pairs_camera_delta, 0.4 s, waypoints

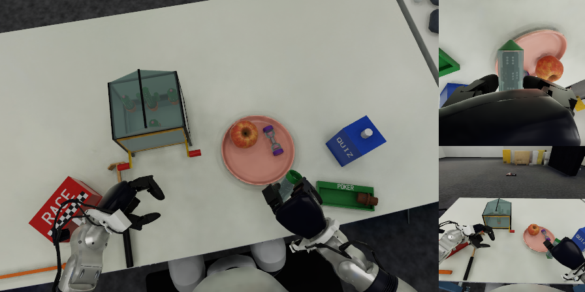R 150 101 642, -3 -37 93, -91 -37 -17, 32, tips -20 64 131, -21 102 125, -47 35 52. L -136 132 619, 81 29 51, 15 -94 29, 27, tips 21 67 132, 17 96 129, 49 36 55. Camera 755, 0 -30 -95

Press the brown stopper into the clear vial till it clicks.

R: position x=-60 y=-1 z=-9 rotation rx=+12.1 ry=+2.7 rz=-24.1 grip=-32 | L: position x=+0 y=+0 z=+0 grip=+5 thumb thumb_x=+0 thumb_y=+0 thumb_z=+0 index index_x=+0 index_y=+0 index_z=+0 middle middle_x=+0 middle_y=+0 middle_z=+0
